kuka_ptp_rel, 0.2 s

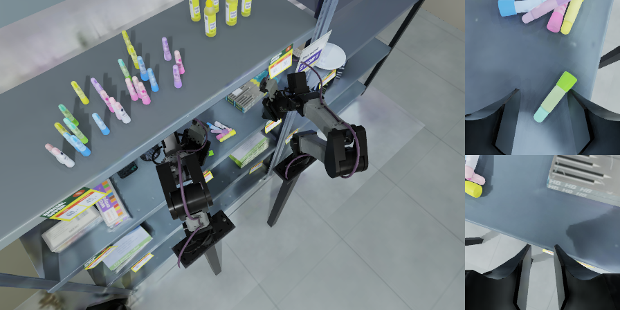R joints -26 44 20 -26 -35 -35, 217 -245 74, 73 29 -62, 37 -93 1, 26. L joints -18 85 30 7 41 39, 265 43 38, 27 -78 -56, -95 -30 -4, 56. Camera -228 296 967, 37 -31 -87, -64 -77 0

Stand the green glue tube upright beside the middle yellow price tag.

R: GRIP(25.5)
L: PTP_REL {A1 -0.27, A2 1.22, A3 -0.99, A4 2.25, A5 -0.54, A6 -0.31}
L: GRIP(56.5)
